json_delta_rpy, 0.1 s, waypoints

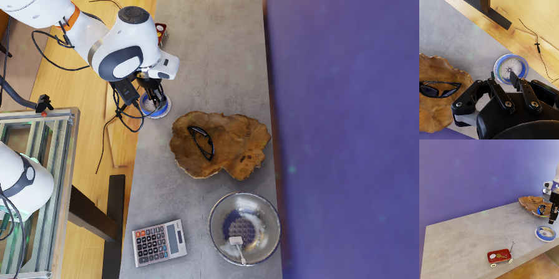R 355 261 85, -2 -2 -100, -49 87 0, 42. Camera 492 -321 937, 3 45 -89, 100 -7 0

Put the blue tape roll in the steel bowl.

{"arm": {"position": {"x": 7.7, "y": 2.8, "z": -5.0}, "rotation": {"roll": 1.0, "pitch": -0.8, "yaw": 1.2}, "grip": 0.48}}
